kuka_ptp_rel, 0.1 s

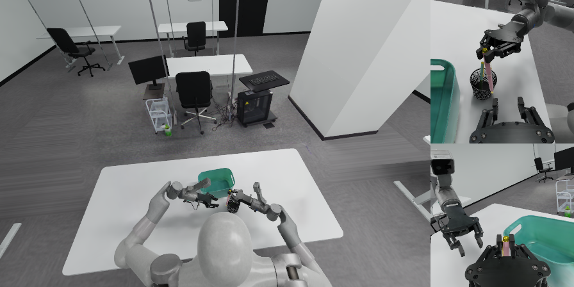R joints -3 41 -11 -118 54 18 30, 412 -55 251, 50 86 1, 84 -48 -25, 13. L joints -44 48 40 -109 -44 50 -58, 362 34 230, -2 -84 -54, -97 -11 21, 35. Camera -74 37 1202, 68 -1 -73, -3 -100 -1

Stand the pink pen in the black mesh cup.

R: PTP_REL {A1 4.57, A2 1.57, A3 -2.41, A4 -0.18, A5 -0.92, A6 3.93, A7 1.91}
R: GRIP(0.0)
L: PTP_REL {A1 0.09, A2 -0.39, A3 0.17, A4 0.01, A5 0.11, A6 0.06, A7 0.40}
L: GRIP(33.8)
